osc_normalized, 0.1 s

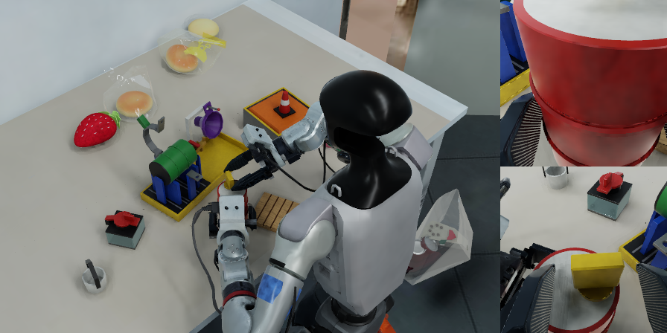R 253 91 155, 37 83 -43, 91 -42 -3, 49. L 242 101 79, 72 -66 -22, -67 -74 3, 65. Camera -424 649 1089, 52 -47 -72, -67 -74 0

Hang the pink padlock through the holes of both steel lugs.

[-0.005, -0.012, 0.008, 0.000, 0.000, 0.000, -0.21, 0.000, 0.001, 0.003, 0.000, 0.000, 0.000, -0.25]
